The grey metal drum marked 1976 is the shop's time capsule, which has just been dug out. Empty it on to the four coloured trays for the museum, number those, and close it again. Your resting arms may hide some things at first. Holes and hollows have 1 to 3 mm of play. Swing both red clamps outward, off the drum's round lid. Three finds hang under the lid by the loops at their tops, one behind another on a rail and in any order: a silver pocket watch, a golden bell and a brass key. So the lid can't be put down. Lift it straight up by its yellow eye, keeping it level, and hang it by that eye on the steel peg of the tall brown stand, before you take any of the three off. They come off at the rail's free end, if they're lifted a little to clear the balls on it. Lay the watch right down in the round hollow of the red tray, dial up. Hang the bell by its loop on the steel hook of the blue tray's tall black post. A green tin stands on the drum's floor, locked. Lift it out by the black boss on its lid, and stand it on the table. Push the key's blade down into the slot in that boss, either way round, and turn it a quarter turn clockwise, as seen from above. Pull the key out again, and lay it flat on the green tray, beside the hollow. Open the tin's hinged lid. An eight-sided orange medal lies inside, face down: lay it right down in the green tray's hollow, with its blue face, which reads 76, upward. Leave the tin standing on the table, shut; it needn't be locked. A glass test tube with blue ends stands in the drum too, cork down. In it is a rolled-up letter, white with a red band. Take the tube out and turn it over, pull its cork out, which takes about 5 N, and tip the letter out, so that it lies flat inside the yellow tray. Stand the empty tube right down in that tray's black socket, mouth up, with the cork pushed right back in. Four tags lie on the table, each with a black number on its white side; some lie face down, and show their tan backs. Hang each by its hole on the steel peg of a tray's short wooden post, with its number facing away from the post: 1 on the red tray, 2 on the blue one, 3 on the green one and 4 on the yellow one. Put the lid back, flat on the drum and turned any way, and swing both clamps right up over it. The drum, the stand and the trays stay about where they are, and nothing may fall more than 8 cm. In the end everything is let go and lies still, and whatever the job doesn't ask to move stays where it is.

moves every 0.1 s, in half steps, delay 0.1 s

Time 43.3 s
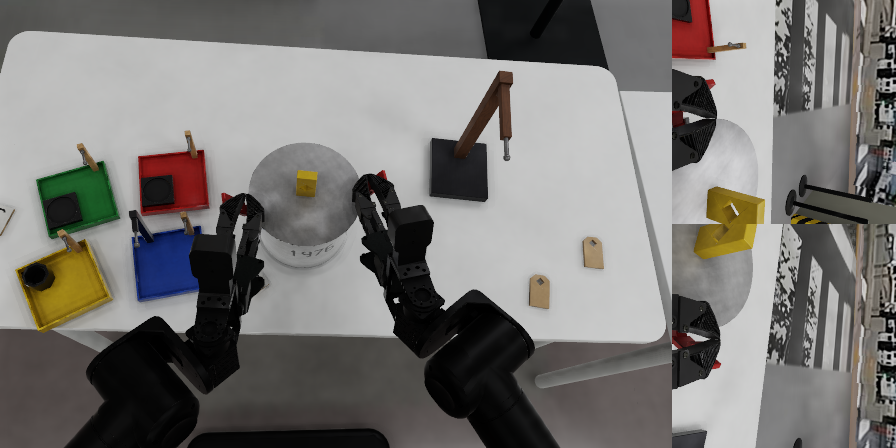C567 R530697353480534592598500521000e590673223 L481697342506534594600499494000e423672215

R519512502 L481508498
R517514502 L481508498
R516516500 L481510498
R513512501 L485508499
R510512500 L489510498
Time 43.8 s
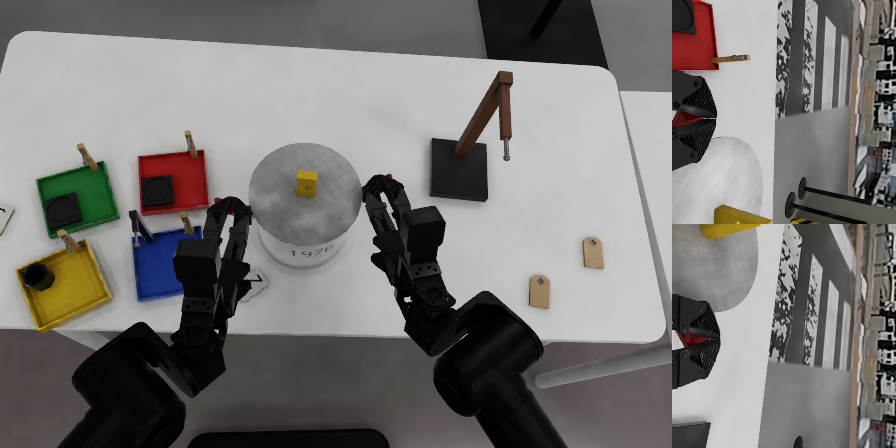C567 R534699354481534592598500520000e592672223 L476699342505534594600499495000e420671213

R513512501 L487514497
R515514501 L485516495
R510514500 L487512497
R505510497 L493508497
R503508497 L496504499
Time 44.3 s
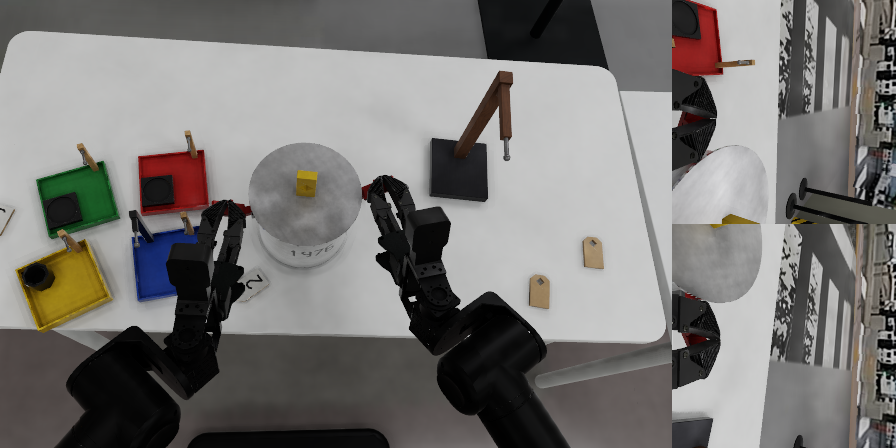C567 R536701355481534592598500520000e593672222 L474701341505534594600499495000e419671212

R501506498
R501506498
R501504498
R501504498
R501504498
R500504498
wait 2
R499486480 L504486483
R497470460 L510470465
R493458452 L515458458
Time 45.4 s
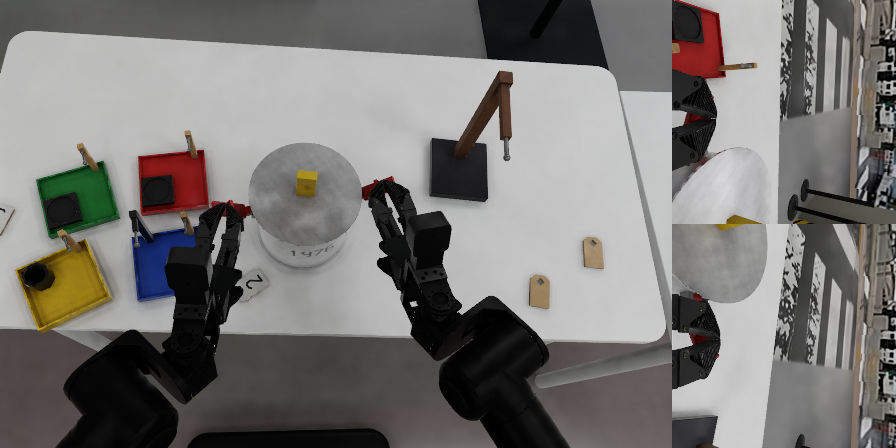C567 R536700352481535592598500520000e594671220 L474700339505534594600500495000e419671211

R493458452 L517458457
R499484459502486501500 L540472478502494500500
R502510465505474503500 L566486501502488500500
R510520473502478501500 L571494506501490498500
R510524473502478500540 L565494507501488498540
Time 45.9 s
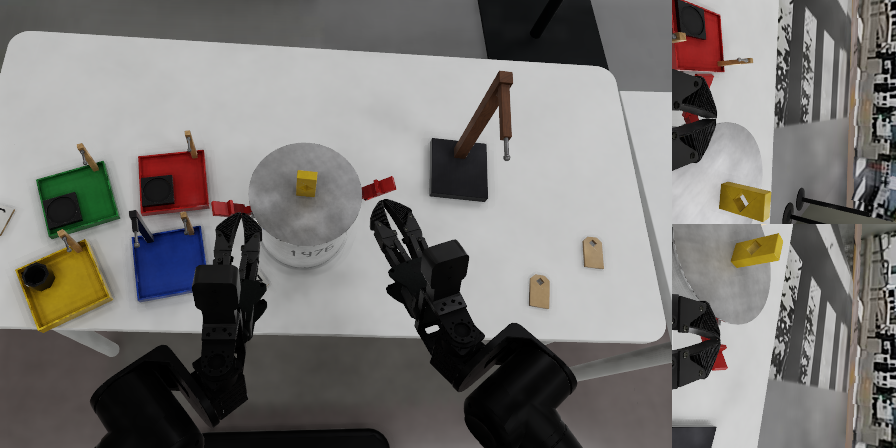C567 R535697341470533590595501532000e603667213 L482694333499533594600501501000e425673209

R510520471504472501540 L570494508502486500540
R513522474502478501540 L569494506502490500540
R513524474502478501525 L567496507502488500524
R507522470502474501513 L568492511502486500512e562504553
R513524474502478500506 L568492509501490498505e544498557
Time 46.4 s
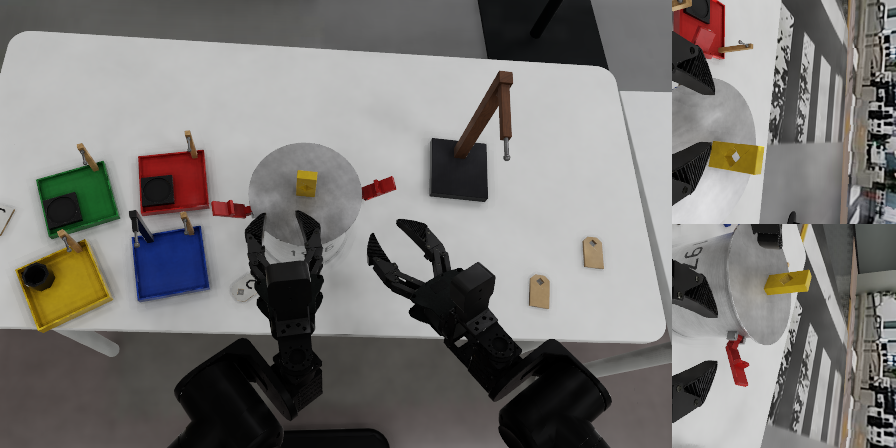C567 R536702334449530580585501553044e612660210 L497693335486532594599501515044e443677215

R511520477502478501500 L543496527502494500500
R509520477502478501500 L527506535502496500500
R510520479504482499500 L514506534e507492550
R507512486502488500500 L508504525500496500500e495490550
R505510486500488502500 L506494515
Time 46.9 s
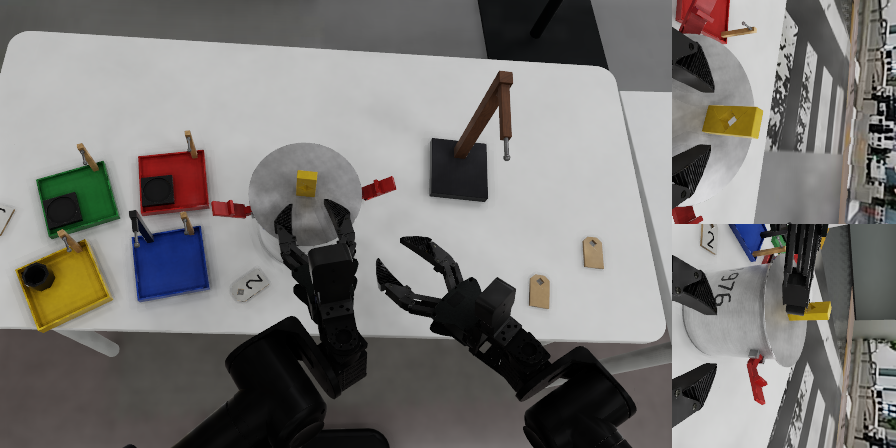C567 R538707327434528570573500569047e616656210 L505694341481532593598500520047e450676227

R503508487502488501500 L507494504
R504508491502490501500 L506496501
R503504493502490501500 L504494501e485494522
R503504493502490500500 L504494499e481494525
R503504493502490500500 L502494501
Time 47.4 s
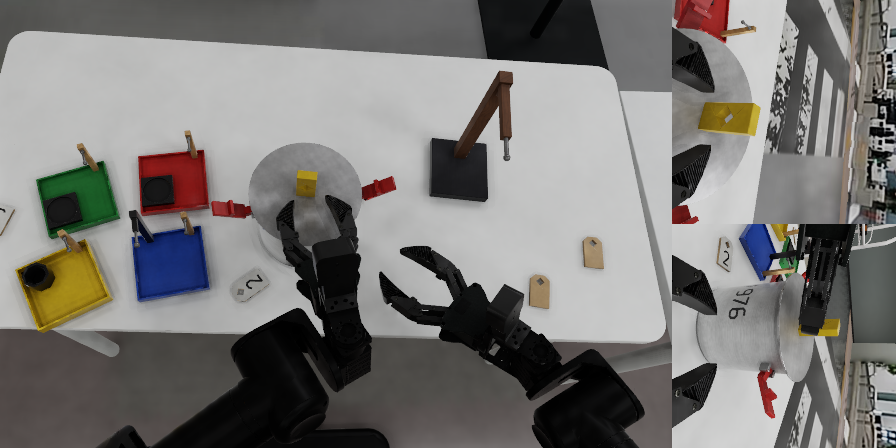C567 R539710323427527562565501576047e617656211 L506694342480532593598500521047e449675231

R501502494504490501500 L502502500
R502500500
R501498504
R497494505
R495494503
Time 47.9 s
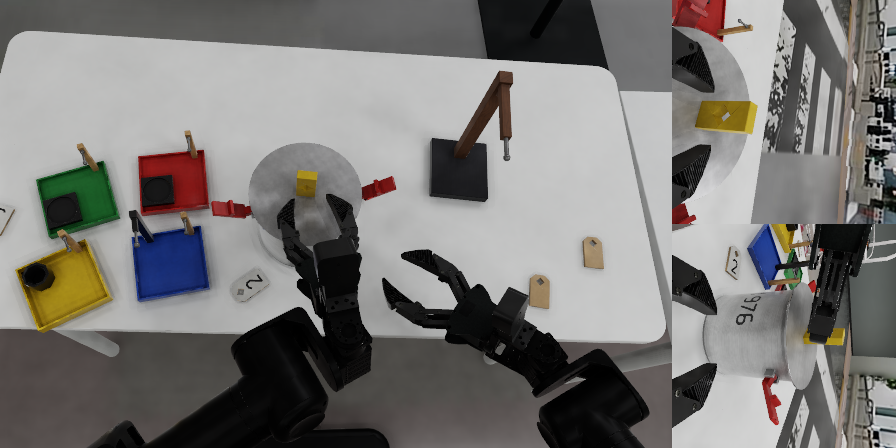C567 R540712322424526559561500579047e617656212 L506694343480531593598500521047e448675233

R495494503
R499496502
R499496502
hold
hold
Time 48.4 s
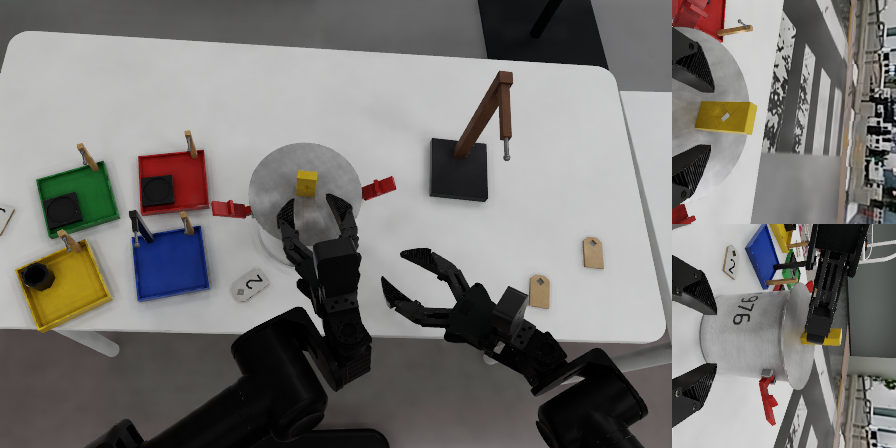C567 R539711322423526559561500579047e617656212 L506694343480531593598500521047e448674233

hold
L498502509500502500500
L496506517
L492506520502504500500
L495502514e484494518
L494502510e485492522
L499500513
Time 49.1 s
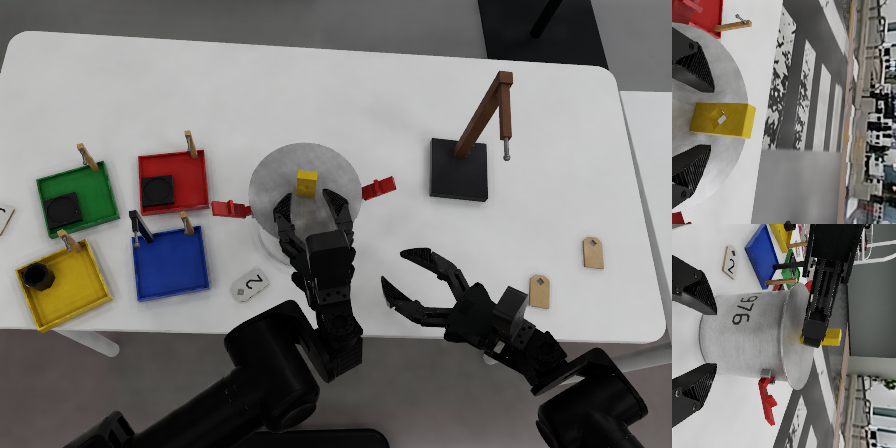C567 R539711322423526559561500579047e617656212 L505695346482531593598500519047e446674235

L497502515500502500500
L497504515
L495502514
L497502507500502500460e491494512
L500498502500502500460e490496511
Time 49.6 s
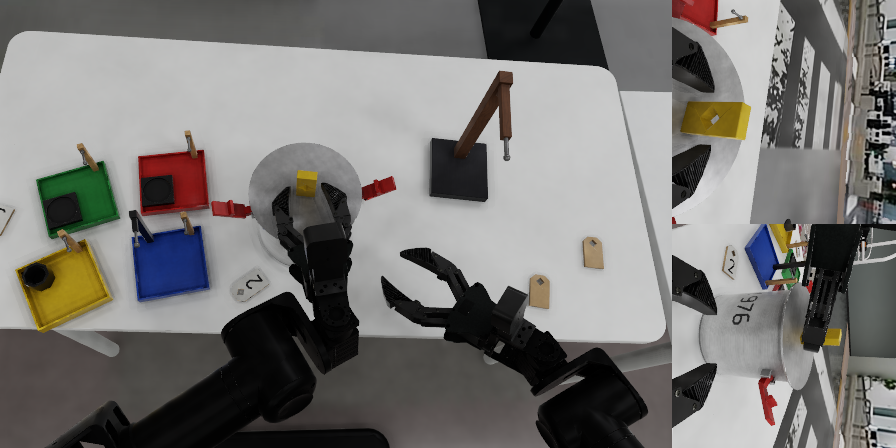C567 R539711322423526559561500579047e617656212 L504696349483531594598500518044e445673238

L500496500502500501460
L500498500500500500469
L500496502500500500469
L500496502500500500469
hold
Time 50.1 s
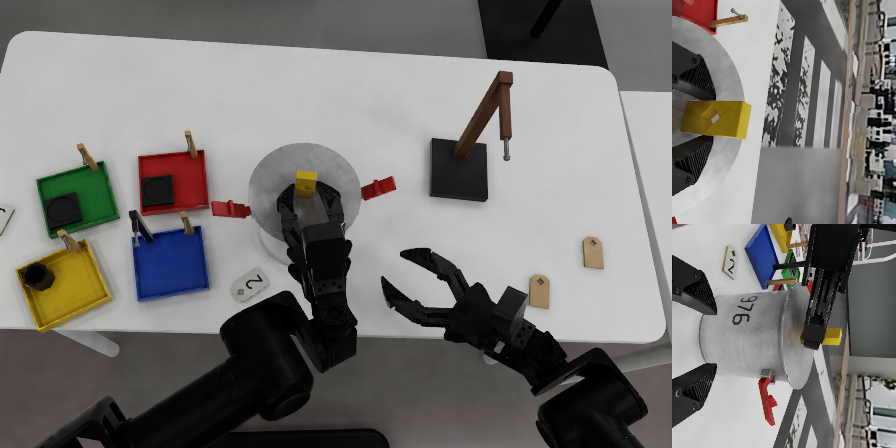C567 R539711322423526559561500579047e617656212 L504696349484531594599500517031e444672239

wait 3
L500488500
L500478500
L500462502
L500452502
L499442502
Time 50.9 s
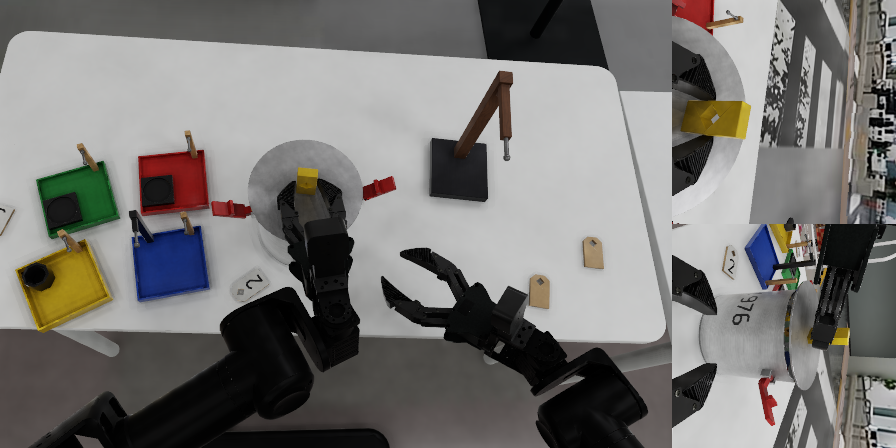C567 R539711322423526559561500579047e617656212 L504692348484532593599501517031e443672240

L499438502
L499434504
L499434504
L501434504
L502434501
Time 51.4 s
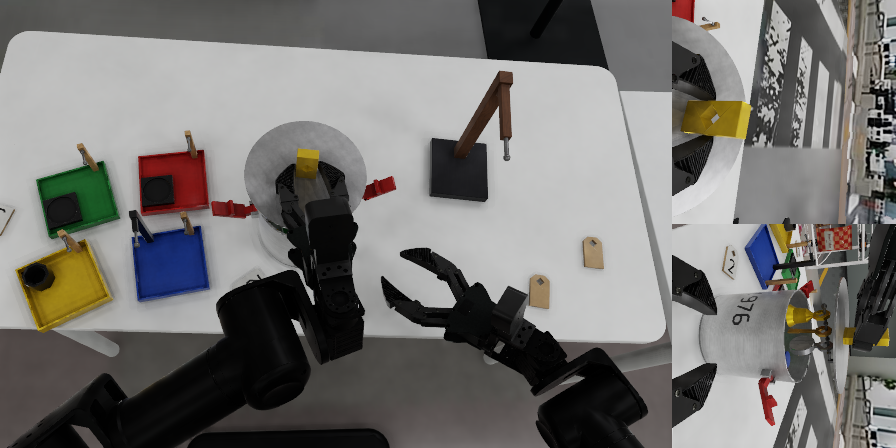C567 R539711322423526559561500579047e617656212 L504678348483532593599501517031e443670244

L500434502
L499434502
L501456504
L501480504
hold
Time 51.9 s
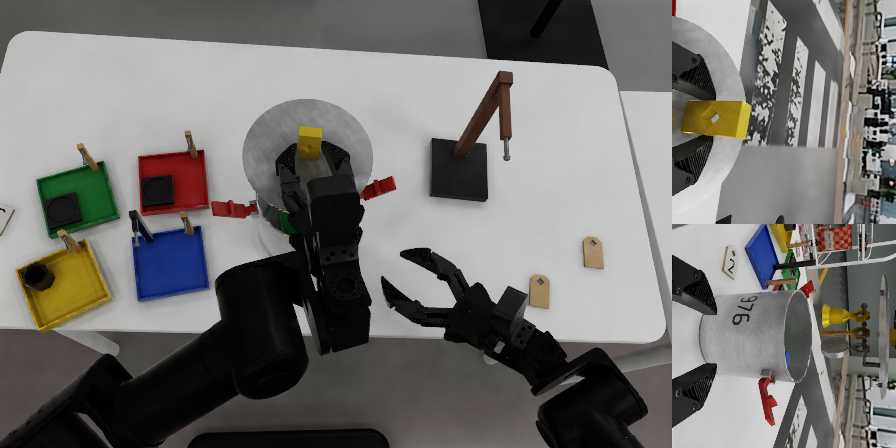C567 R539711322423526559561500579047e617655212 L504665349484531594599500517031e444668248

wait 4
R505474511493508497500 L487506513
R508446525486514493500 L471512527
R506428527486514493500 L463516533498500500490
R501452514493508496500 L476508522
R501456512493508496500 L492502508
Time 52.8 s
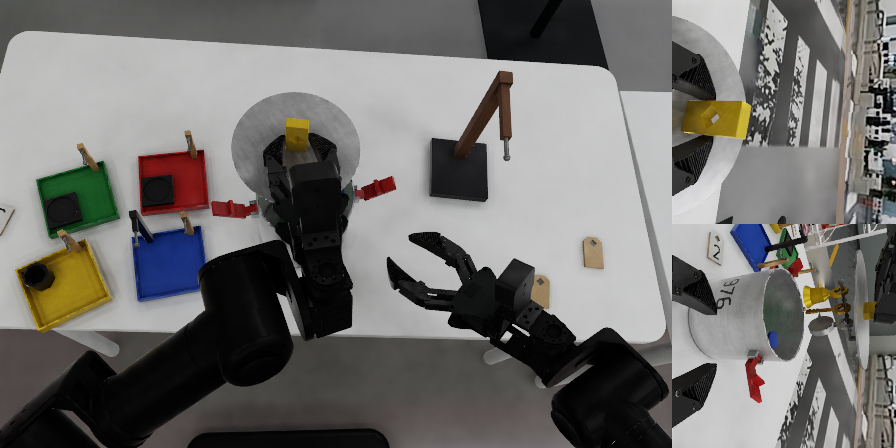C567 R541702327430534564568504573047e623650213 L499667353484532593599500517031e441668249

R509450521486512493500
R507428529488512493500
R503448522495508495500
R503448522493508496500
R510446524486514493500
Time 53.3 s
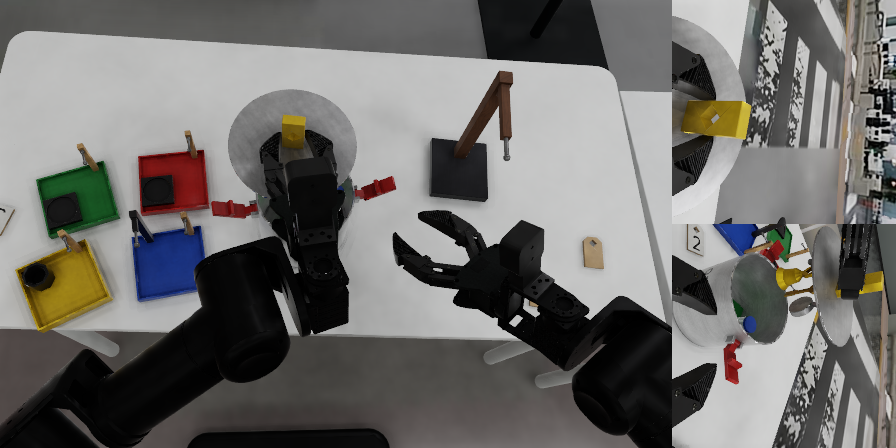C567 R542691332439544566576509565047e626645218 L499667354484532593599500517031e440667249

R511420537490514492500
R505446523495508495500
R504446528495510495500
R506444525486514495500
R509420539490514494500
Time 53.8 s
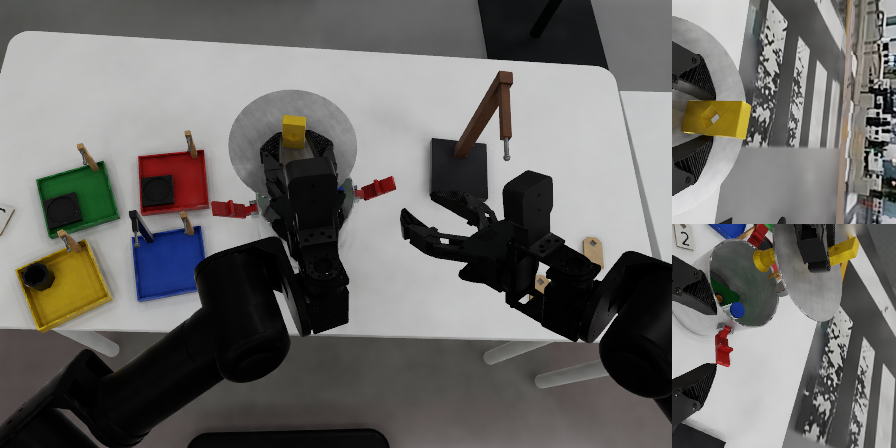C567 R544678337450556566583512554047e625644229 L499667354484532593599500517031e440667249

R509448529495510495500
R505450530495510495500
R502446526486514493500
R503424538486516495500
R502452528493510497500
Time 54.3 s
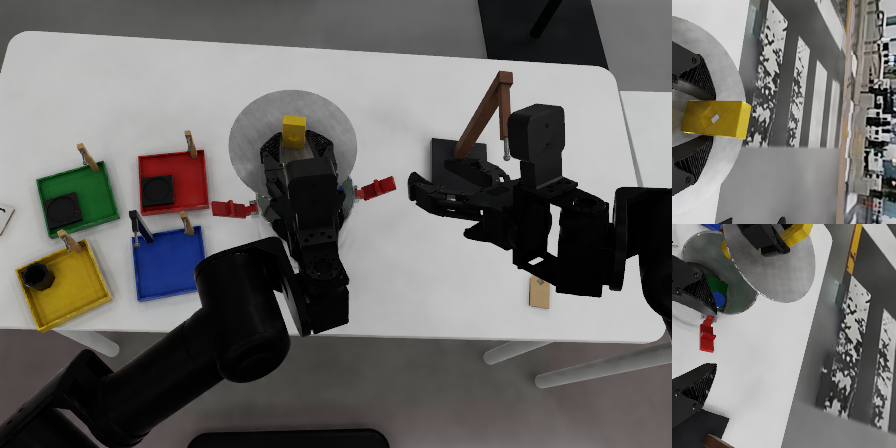C567 R545664343461565565590512542047e619643248 L499667354484532593599500517031e440667249

R483466524493512496500
R459466520484516493500
R452458523484514493500
R448466522486514493500
R439474518484516493500
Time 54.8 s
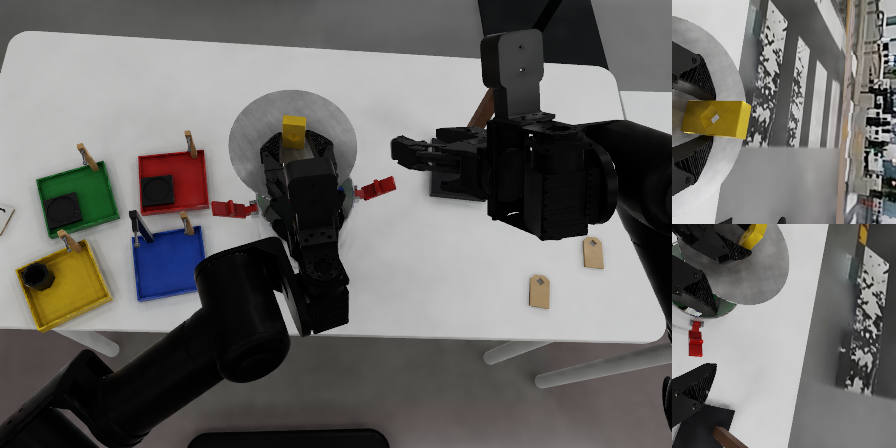C567 R538653349473574561595511529047e610634266 L499667354484532593599500517031e440667249

R431476514482516494500e449442565
R459486510490510494500e482444537
R463492507492510492500
R444498499486516493500
R425494497484516493500e453420546
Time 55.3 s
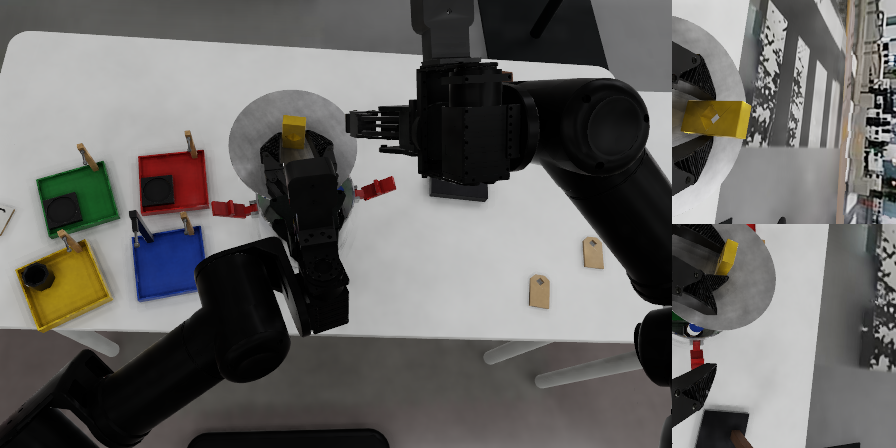C567 R524649351484583554598508515047e598624279 L499667354484532593599500517031e440667249

R461496501490510494500e478430528
R464496502492510494500
R451500499486516493500
R442498497486514493500e440432526
R460498503492512494500
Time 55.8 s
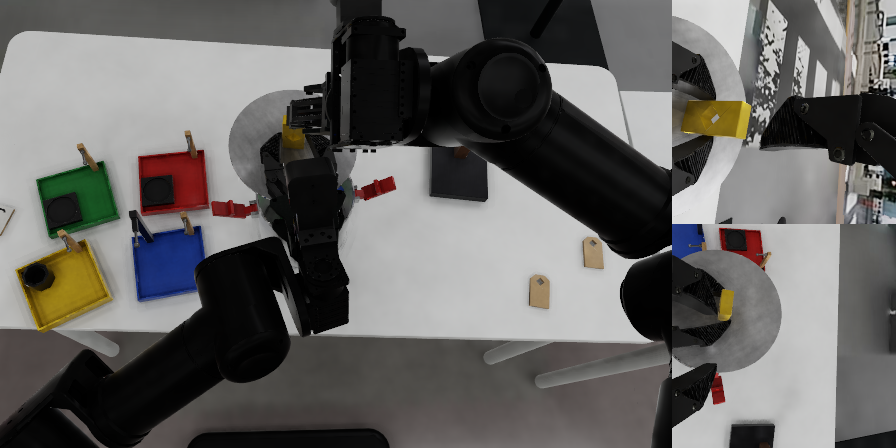C567 R509649349494589544600505503047e587609287 L499667354484532593599500517031e440667249

R473506506495510495500
R479514505493508497500e469470507
R483514508495506497500e477466505
R490508509497506497500
R491510504
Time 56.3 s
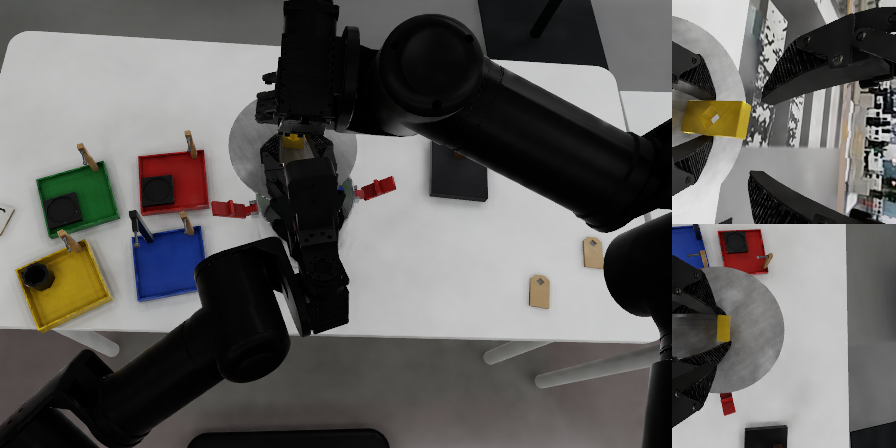C567 R502651350500592540600501497047e578600290 L499667354484532593599500517031e440667249

R491508504498504499500
R489508505e484464500
R489510505496504499500e484458500
R500502510499506496500
R499502506
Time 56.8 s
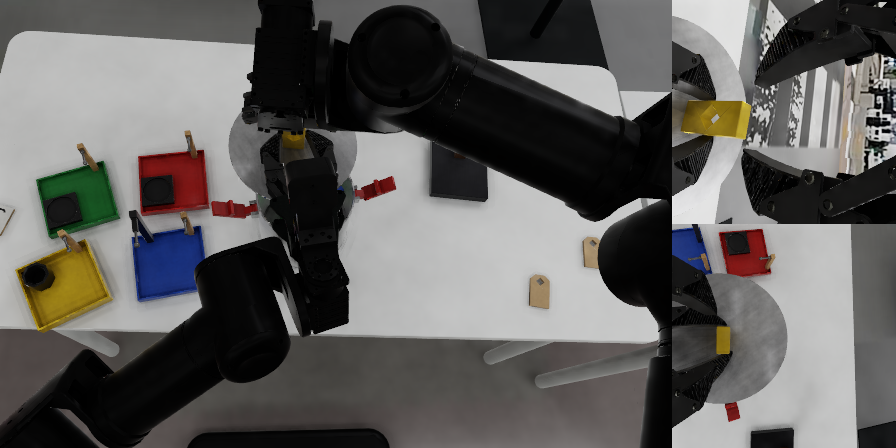C567 R499653350502593537600500494047e573595290 L499667354484532593599500517031e440667249

hold
hold
hold
R503512505
R504520507500498502500
R504524507
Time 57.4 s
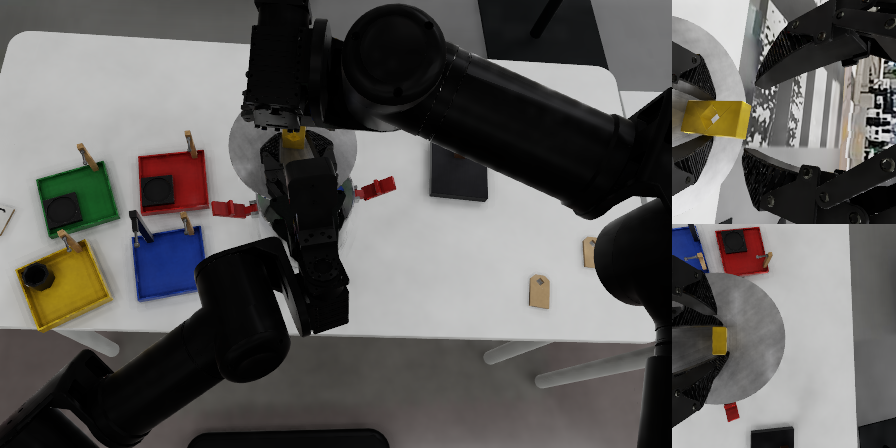C567 R499654351502593538600500494047e572594290 L499667354484532593599500517031e440667249

R505516505e504488499
R503514503e501484498
R506510509
R503514505
R501516506
